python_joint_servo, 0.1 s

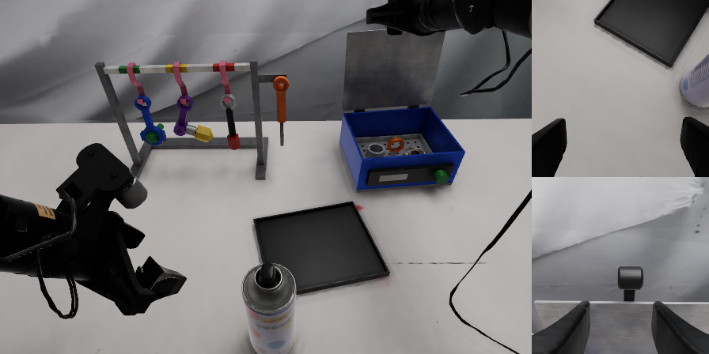R joints 8 118 -107 -16 16 16, 627 -225 266, 90 7 -42, 7 -100 0, 43. L joints -24 74 -36 -30 28 45, 252 142 137, 41 -40 -82, -70 -71 0, 83. Camera 16 -12 480, 73 4 -68, 1 -100 -5
right.servo_j([0.137, 2.067, -1.860, -0.274, 0.285, 0.284])
right.gripper.move(0.043)
left.servo_j([-0.413, 1.300, -0.623, -0.518, 0.489, 0.783])
left.gripper.move(0.083)

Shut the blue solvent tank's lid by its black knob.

right.servo_j([0.124, 2.093, -1.903, -0.246, 0.264, 0.255])
right.gripper.move(0.044)
left.gripper.move(0.084)
